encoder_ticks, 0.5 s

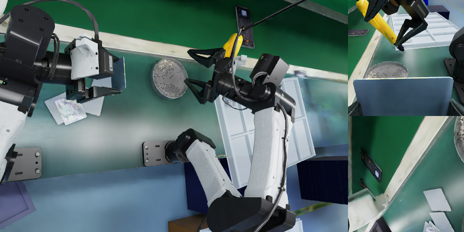R joints -26 50 44 -60 -45 39, 211 -202 178, 56 51 -65, -56 -34 -75, 90. L joints -18 54 21 10 70 23, 167 12 195, 2 -99 -14, -100 -2 -1, 65. Camera 4 196 702, 13 -53 -84, -8 -85 53
1754,2617,2548,1361,1541,2487,90,1849,2667,2286,2160,2841,2307,65

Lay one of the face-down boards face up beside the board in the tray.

1934,2488,2353,1741,1360,2731,90,1875,2699,2234,2502,2904,2052,59
